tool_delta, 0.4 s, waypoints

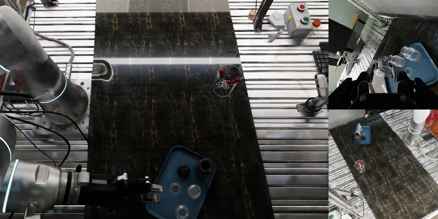R -32 641 25, 87 49 -4, -44 75 -50, 38. Camera 837, -1 93 37, 100 1 0

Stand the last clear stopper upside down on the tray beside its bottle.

R501499500501500404462
